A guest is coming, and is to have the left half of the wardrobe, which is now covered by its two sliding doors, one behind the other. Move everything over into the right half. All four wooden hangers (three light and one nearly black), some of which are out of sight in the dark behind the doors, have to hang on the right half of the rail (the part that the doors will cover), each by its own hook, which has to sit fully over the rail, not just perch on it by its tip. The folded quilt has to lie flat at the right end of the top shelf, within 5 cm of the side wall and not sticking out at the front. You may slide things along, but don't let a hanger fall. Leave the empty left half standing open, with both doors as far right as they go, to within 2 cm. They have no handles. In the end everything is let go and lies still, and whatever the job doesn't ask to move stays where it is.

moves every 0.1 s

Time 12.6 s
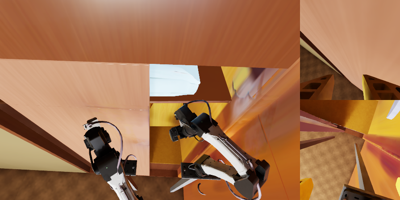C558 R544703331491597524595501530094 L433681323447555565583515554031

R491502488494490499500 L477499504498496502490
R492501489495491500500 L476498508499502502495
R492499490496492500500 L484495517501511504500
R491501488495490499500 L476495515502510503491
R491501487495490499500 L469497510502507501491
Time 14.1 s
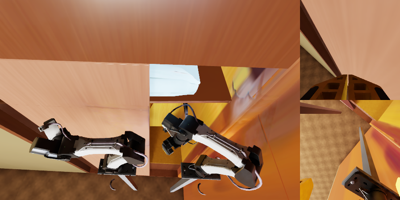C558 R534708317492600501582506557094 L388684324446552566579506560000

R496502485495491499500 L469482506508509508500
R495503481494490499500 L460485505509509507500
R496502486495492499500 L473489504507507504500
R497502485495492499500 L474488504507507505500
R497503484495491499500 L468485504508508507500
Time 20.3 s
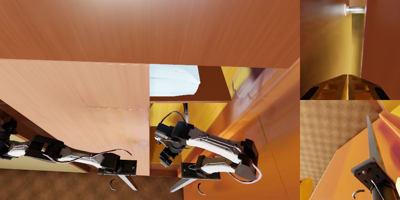C558 R529711304495599485567514573094 L309701352492500600600499508000

L572487533499521499500
L565485534499522500500
L570485535500523500500
L574484535500522502500
L563485534500519499500
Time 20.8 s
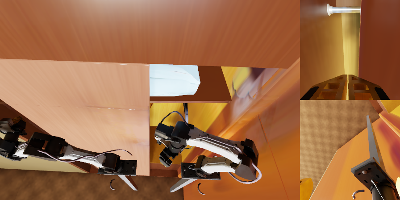C558 R529711304495599485567514573094 L323701352496500600600501504000

L566484534499519498500
L555484534499517498500
L556483530499516499500
L557483528499515500500
L537483519499512500500
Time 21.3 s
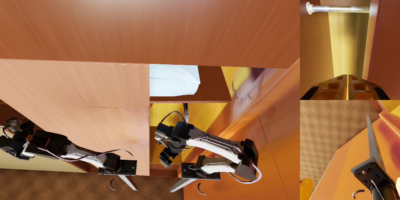C558 R529711304495599485567514573094 L333701353501500600600497499000

L516483512500509501500
L495483508500506502500
L481485504500502502500
L480496499
L484505504500498496500
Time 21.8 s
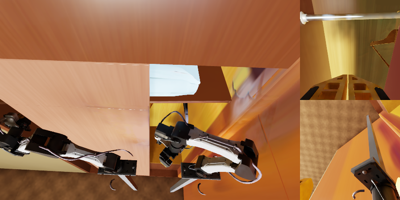C558 R529711304495599485567514573094 L332696357509500600600500491000

L488504510500498498500
L489501513
L490499516500497502500
L491499513500497503500
L492500510500496504500
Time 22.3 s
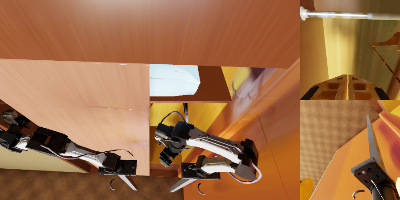C558 R529711304495599485567514573094 L329696361510501599599496490000

L493500509501496504500
L494501509501496503500
L494501511500497501500
L494501511500497499500
L494499507500497501500
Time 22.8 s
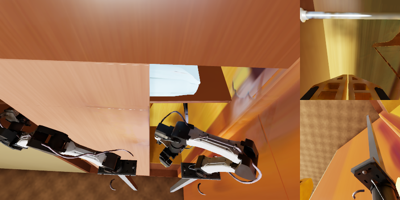C558 R529711304495599485567514573094 L329697365510501599599498490000

L495500504500497501500
L495501502500497501500
L495501501500497501500
L495501501500497501500
L496502501500497500500
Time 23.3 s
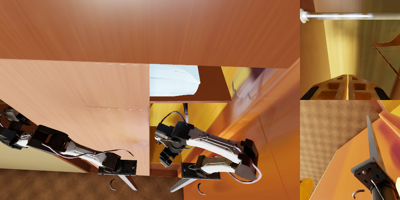C558 R529711304495599485567514573094 L328696365509501600600498491000

L497501501
L498501501
hold
hold
hold
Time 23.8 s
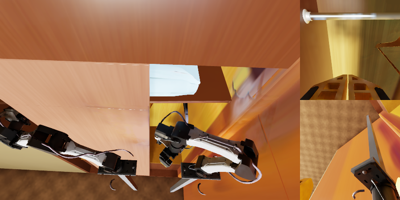C558 R529711304495599485567514573094 L327696365507501600600499493000

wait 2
L506501500500500500514
L511501500500500500509
L523501499500500500523
L532493499500500501516
L539480499501500504526
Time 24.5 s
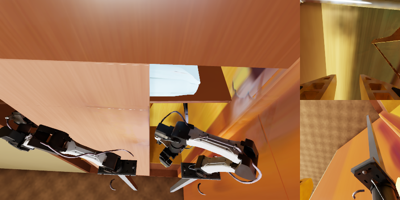C558 R529711304495599485567514573094 L333705365507502600599492493025

L542469500502500507518
L555470501501506504517
L570471505500513500508
L564472507500516501505
L574473509500521500500
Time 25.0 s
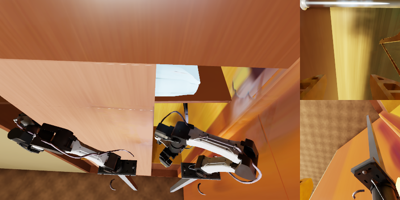C558 R529711304495599485567514573094 L342703363491503600600498509049

L574473508501519501500
L569476507501517501500
L570477507501517500500
L573478507501517500500
L568478506501516501500
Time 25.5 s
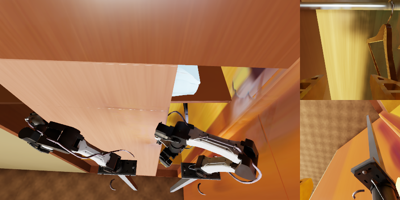C558 R529711304495599485567514573094 L356702362494503600600499506049

L570480506501516500500
L573480506501517501500
L568482505501516501500
L570482505502516501500
L572484505502516500500
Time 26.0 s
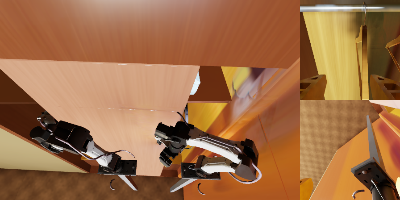C558 R529711304495599485567514573094 L372700362496504600600500504049

L567486504501515499500
L570486504501516499500
L572486504501516500500
L567488503501515500500
L569488503502515500500
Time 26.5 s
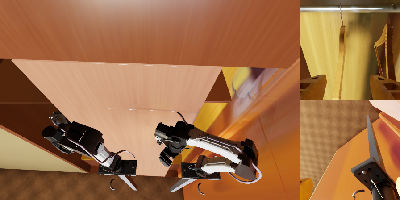C558 R529711304495599485567514573094 L390699362498505600600500502049

L571490502502515500500
L566491501501514499500
L568491502501515499500
L570491501502515500500
L564493500502514500500
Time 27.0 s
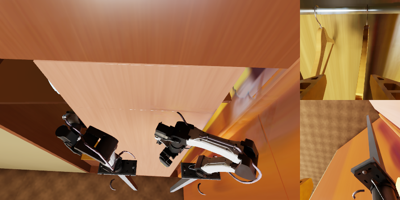C558 R529711304495599485567514573094 L404697362500506600600500500049

L566494500502514499500
L568494500501514499500
L561495499501512499500
L563494499502514500500
L564496498502515499500
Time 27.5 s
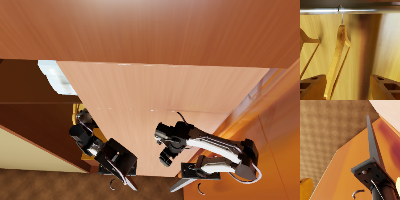C558 R529711304495599485567514573094 L423697362504507600600500496049

L561496497501514499500
L559496497501515499500
L550496497502515500500
L554497499503521499500
L542499499503523499500
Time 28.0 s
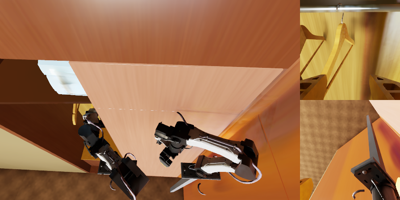C558 R529711304495599485567514573094 L427696361493510599600501507048

L529500497502524499500
L515502496502523498500
L500501495501517499500
L486497495501510500500
L485490496503505504500
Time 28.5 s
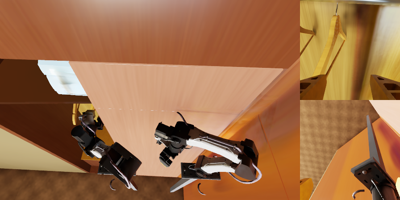C558 R529711304495599485567514573094 L425701361506512599600495495049

L478487496504503506500
L472491496503501505500
L463494495502498504500
L475493496502500504500
L475496495503500505500
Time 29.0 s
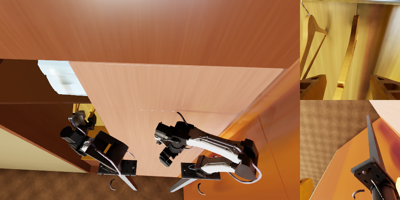C558 R529711304495599485567514573094 L411701360501512599600495499049

L471498494504501505500
L463504493503500503500
L475501494502501502500
L476500494503501503500
L475499494504502505500
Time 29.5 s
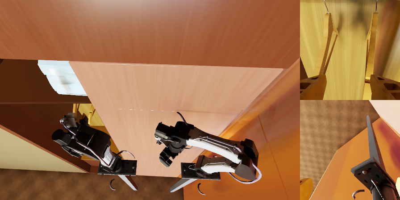C558 R529711304495599485567514573094 L400705359498510599600497502049

L473503493503501503500
L479502493
L484498494502501502500
L486496495502501502500
L488496496502502502500
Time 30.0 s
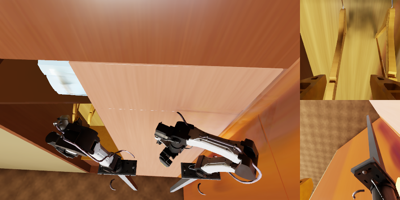C558 R529711304495599485567514573094 L389709358496509600600497505049

L490496496502502502500
L492495495502502502500
L493495495502501502500
L493495495502501503500
L492496496502501502500
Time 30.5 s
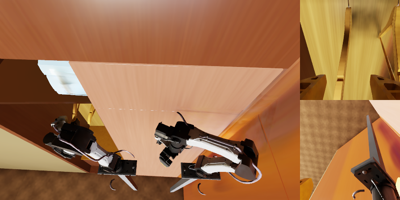C558 R529711304495599485567514573094 L386710358495508600600498505049

L494495496502502501500
L497494496502502501500
L500492496502502501500
L501492496
L500493497
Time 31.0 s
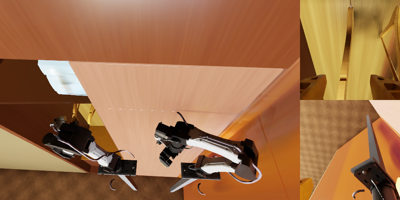C558 R529711304495599485567514573094 L384710358495508600600498505049

L500493496
L501494497
L501496499
L501496500
L500497500
